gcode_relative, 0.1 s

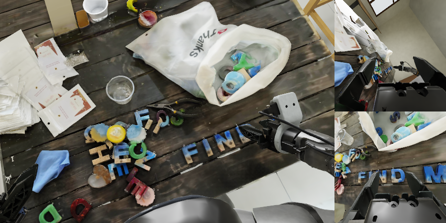R 181 -241 66, 59 25 -76, -2 -94 -33, 57. L 223 221 158, 60 -79 12, -44 -21 87, 81. Camera 84 4 701, 30 -11 -95, -34 -94 0

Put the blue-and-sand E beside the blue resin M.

T1 G91 G1 X0.2 Y8.9 Z-1.1 A1.6 B0.8 C1.4 S56.3
T2 G91 G1 X0.0 Y0.0 Z0.0 A0.0 B0.0 C0.0 S81.8
